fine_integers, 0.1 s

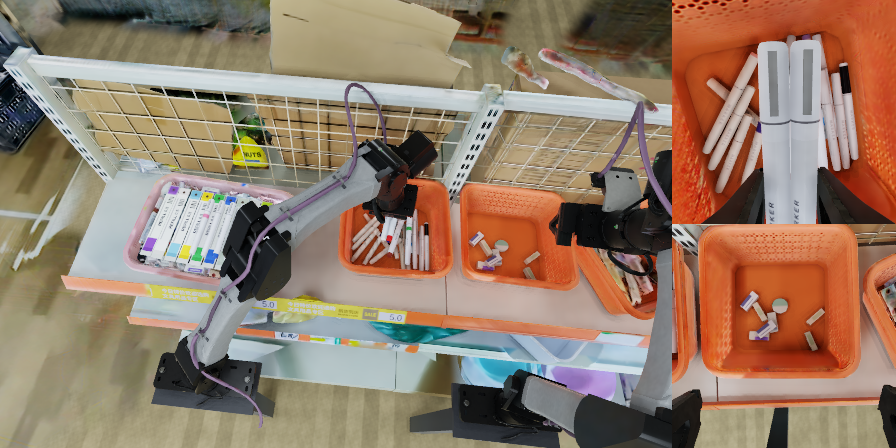R 271 -354 303, 46 1 -89, -1 -100 -2, 90. L 363 -47 151, 23 -20 -95, -17 -97 16, 26. Camera -85 47 909, 47 3 -88, 10 -99 2
27145,-35394,30340,-30328,293,-7436,8960,36329,-4676,15089,29247,-2224,3713,2576

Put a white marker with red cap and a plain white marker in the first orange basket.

27147,-35390,30348,-30325,292,-7440,8960,36441,-6946,10310,29691,-1901,3497,1992
